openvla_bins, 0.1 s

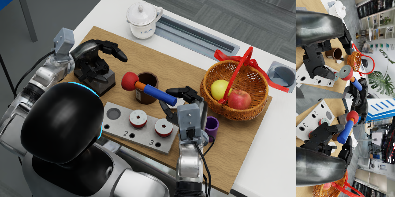R 44 -1 1192, -80 -37 47, 54 -79 29, 21, tips 13 73 133, 9 98 126, -39 46 65. L -87 -78 1249, 81 53 -25, -59 71 -39, 66, tips -5 -45 125, -1 -124 127, -41 -44 58. Camera 1216, 0 -56 -83

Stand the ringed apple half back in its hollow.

129 129 130 129 126 131 0 128 128 128 128 128 128 128 128 128 130 128 127 126 129 128 185 128 128 128 128 127 128 128 128 128
